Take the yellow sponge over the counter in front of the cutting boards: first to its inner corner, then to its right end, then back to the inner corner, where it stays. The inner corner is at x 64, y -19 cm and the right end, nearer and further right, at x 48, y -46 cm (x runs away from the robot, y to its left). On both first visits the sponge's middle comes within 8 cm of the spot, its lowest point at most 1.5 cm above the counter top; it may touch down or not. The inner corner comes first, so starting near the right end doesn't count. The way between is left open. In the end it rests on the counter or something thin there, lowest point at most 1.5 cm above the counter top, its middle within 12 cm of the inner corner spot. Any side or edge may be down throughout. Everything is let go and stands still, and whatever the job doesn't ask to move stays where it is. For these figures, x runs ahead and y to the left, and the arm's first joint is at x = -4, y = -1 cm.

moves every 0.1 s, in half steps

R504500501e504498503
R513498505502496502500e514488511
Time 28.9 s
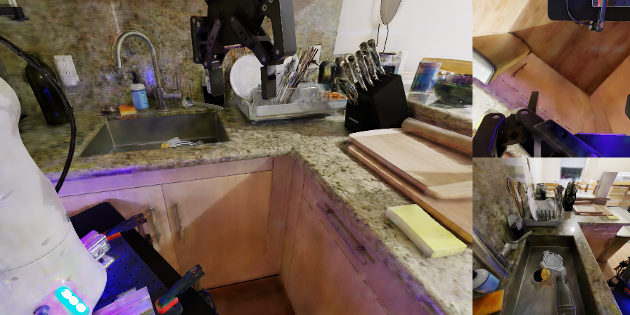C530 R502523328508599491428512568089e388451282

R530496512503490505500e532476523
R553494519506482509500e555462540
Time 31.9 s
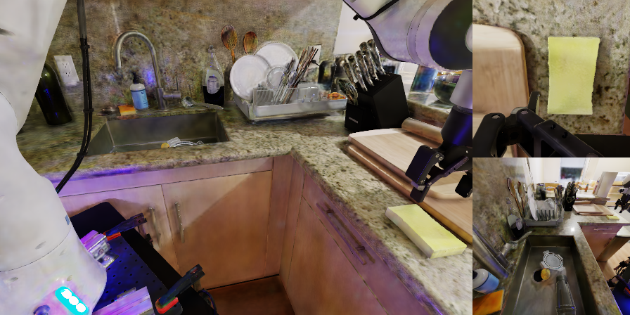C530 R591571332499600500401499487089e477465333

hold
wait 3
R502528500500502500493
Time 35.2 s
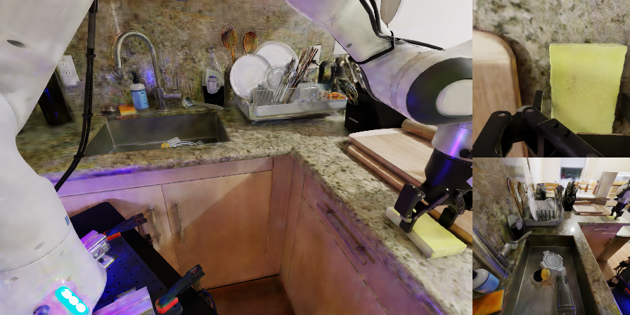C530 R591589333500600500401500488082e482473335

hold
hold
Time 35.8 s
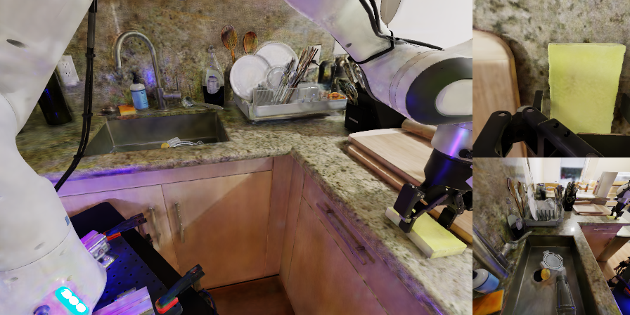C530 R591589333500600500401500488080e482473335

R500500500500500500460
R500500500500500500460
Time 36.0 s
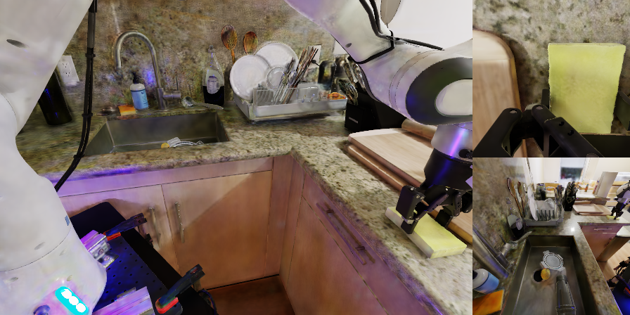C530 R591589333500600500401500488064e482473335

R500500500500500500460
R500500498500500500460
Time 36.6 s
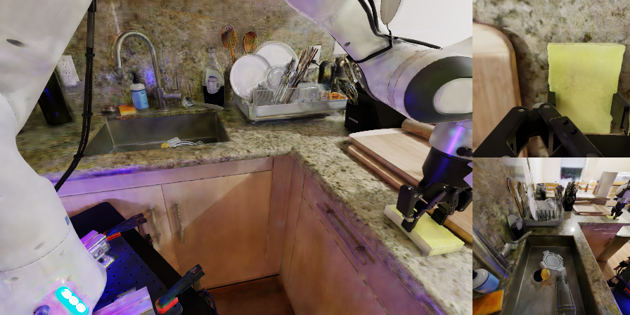C530 R591589335500600500401500487058e482472336

R473498590
R469498598498500500490
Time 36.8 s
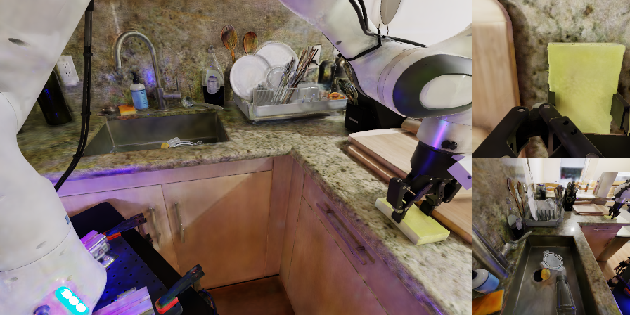C530 R589589342499600501401499485058e481472338

R477498569
R478498565
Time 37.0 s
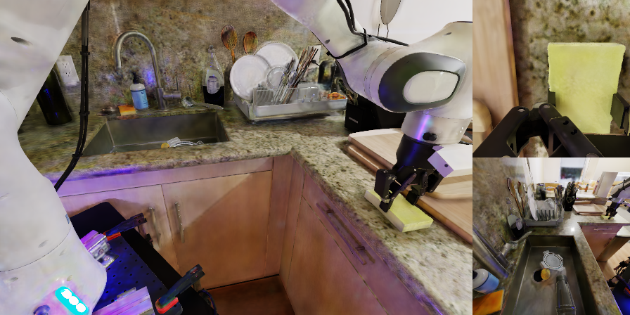C530 R587589349499600501401500484058e479471340

R476498565
R474498574498504500490
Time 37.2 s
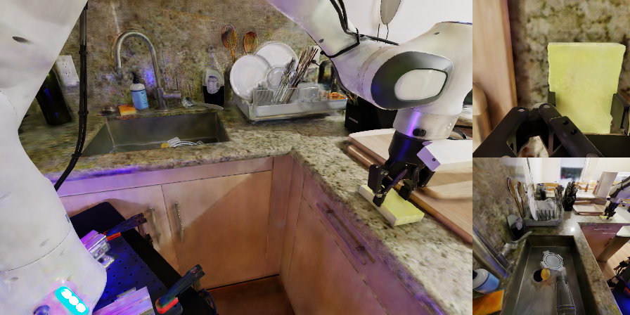C530 R586589354499600501401499484058e478471342

R480498557
R479498563
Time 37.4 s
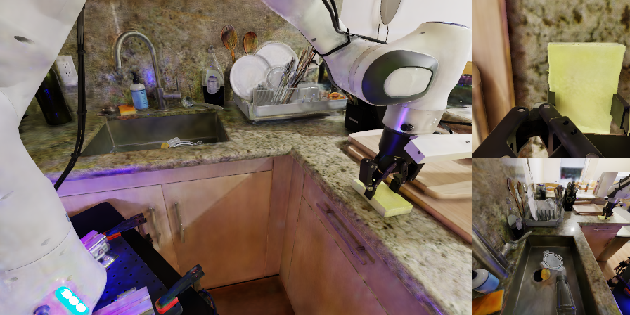C530 R584589360499600502401499483058e477471343

R478498565496502499490
R476498577
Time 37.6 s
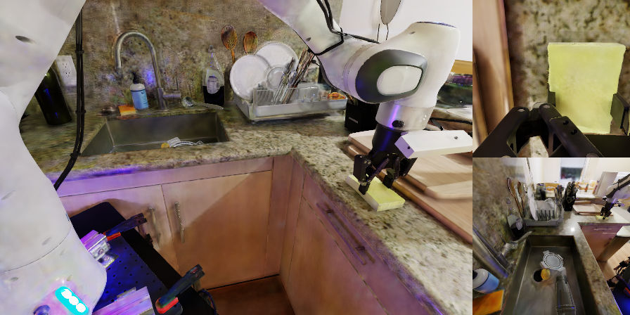C530 R582589365499600502401499483058e476471345

R482498557
R481500561
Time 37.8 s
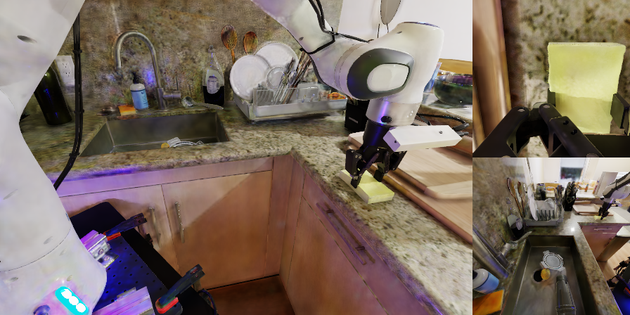C530 R580589371499600502402499482058e475471347

R483500564494502499490
R480500576494502499490
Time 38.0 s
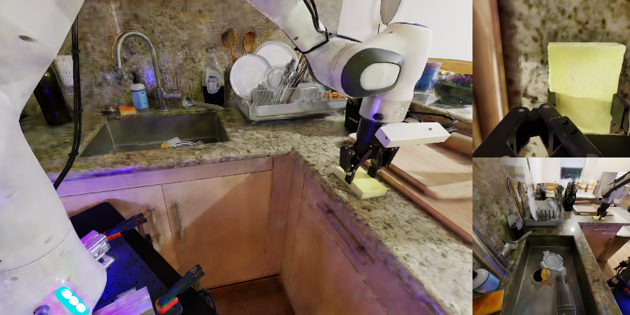C530 R578589376499600502402499482058e474471348

R488498557495502497490
R489498563495502497490
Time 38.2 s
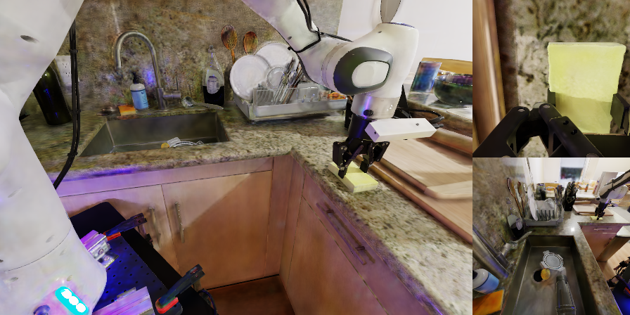C530 R576589381499600503402499482058e473471350

R488500567494502499490
R488500577494502499490
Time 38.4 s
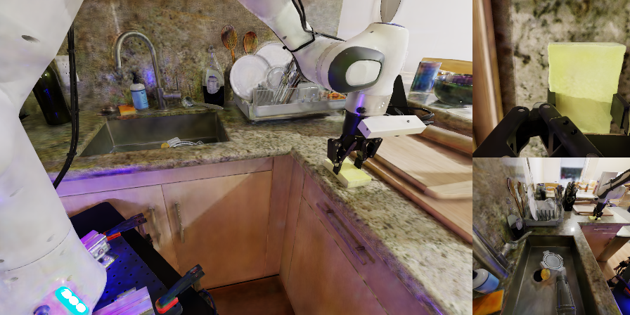C530 R574588387499600503402499481058e472471351

R494500558492502498490
R496502560492502498490
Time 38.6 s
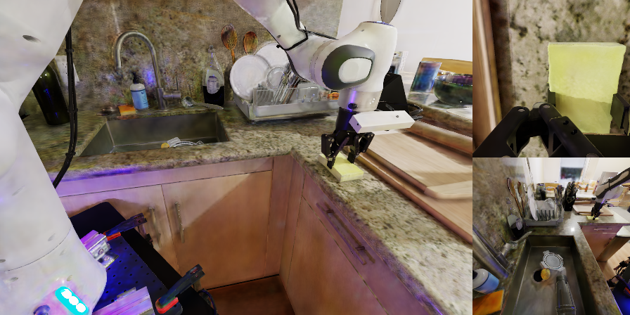C530 R572588393499600504402500481058e471471353

R495504564492502498490
R492506576492502498490
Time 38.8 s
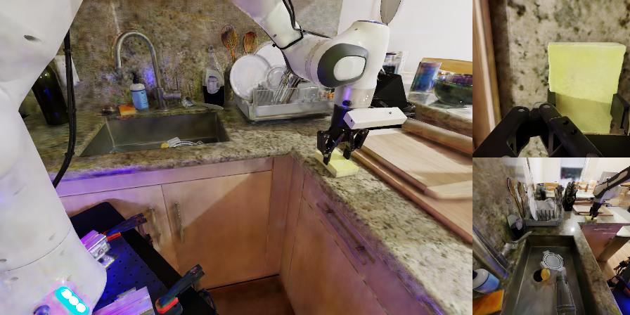C530 R571587398499600504402500480058e470471354

R498508557490502500490
R499510555490502500490
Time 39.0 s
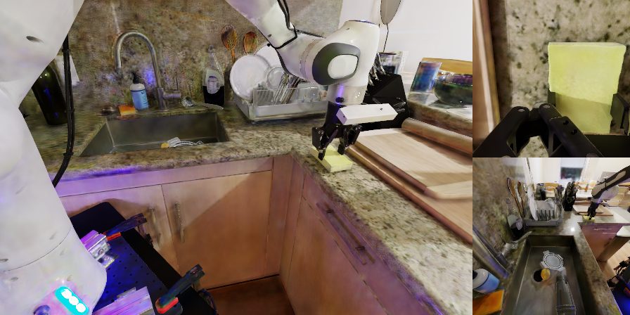C530 R569587403500600504402501480058e469472356

R499512553490502500490
R509510514490502500490
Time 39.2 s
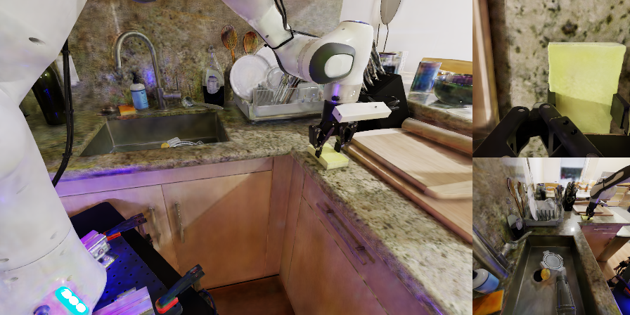C530 R568587407500600504402501479058e469473357

R516510475490502500490
R524510434489504502490
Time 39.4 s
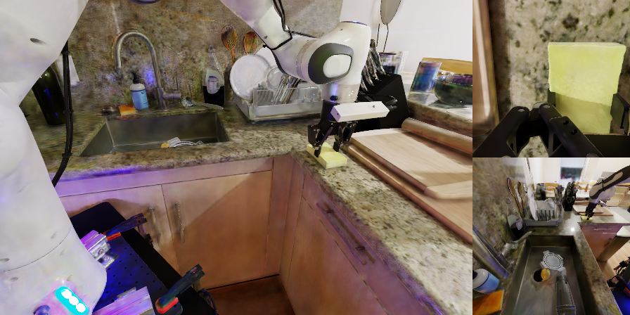C530 R569588407500600504402501479058e469473357

R530508406491504502490
R529506392491502502490
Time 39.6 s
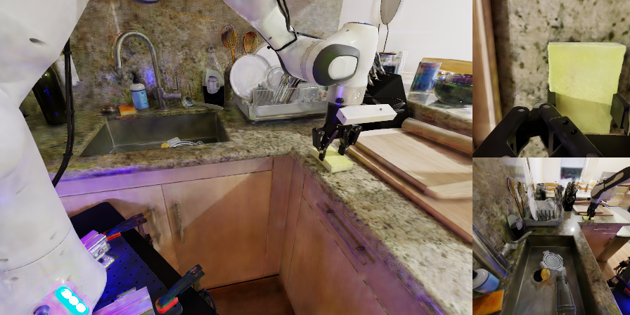C530 R571588401500600503402501481058e470473356

R524504386494500501490
R519500390
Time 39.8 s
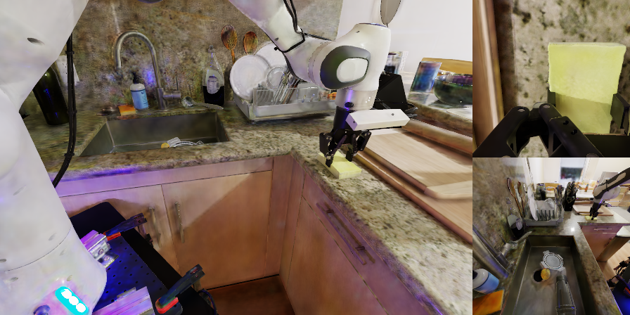C530 R573589393500600502402500481058e472472354

R515498391
R514498395
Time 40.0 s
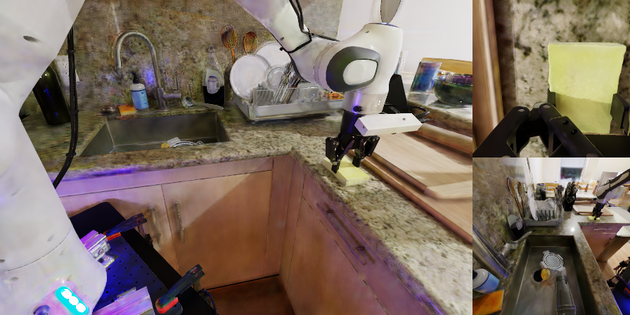C530 R575589385499600502402500481058e472471351

R514498395
R515498397
